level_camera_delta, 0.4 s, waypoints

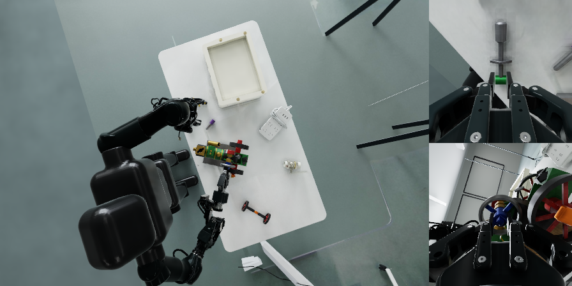R 59 1217 -75, 22 -1 98, 26 96 -5, 24. L -137 1372 157, -5 98 -17, 98 1 -22, 20. Camera 1414, 0 100 4, 100 0 0

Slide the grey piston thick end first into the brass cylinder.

R500500500500500500496 L500504500500500500501
